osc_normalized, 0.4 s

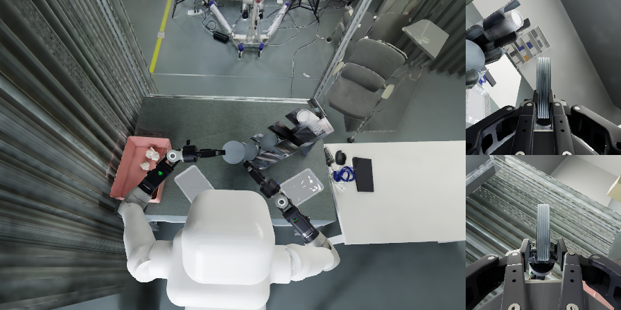R 371 -93 359, 64 71 30, 53 -12 -84, 37. L 418 8 375, 2 -99 12, -53 9 85, 15. Camera -15 -25 1223, 44 -1 -90, 1 -100 2

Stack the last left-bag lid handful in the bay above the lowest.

[-0.005, 0.017, 0.008, 0.011, -0.002, 0.015, 0.14, -0.003, -0.014, 0.009, -0.014, 0.003, 0.005, 1.00]
